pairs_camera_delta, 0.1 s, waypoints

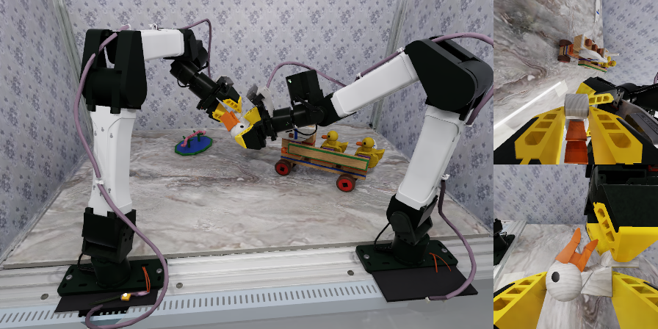R -10 -92 795, -93 18 31, 15 -59 80, 76. L -35 -139 823, 74 60 30, 65 -55 -52, 29. Camera 510, 0 -87 -50

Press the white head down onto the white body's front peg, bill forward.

R: position x=+0 y=+0 z=+0 rotation rx=+0.4 ry=+0.0 rz=+0.1 grip=-41 | L: position x=+0 y=+0 z=+0 grip=-29
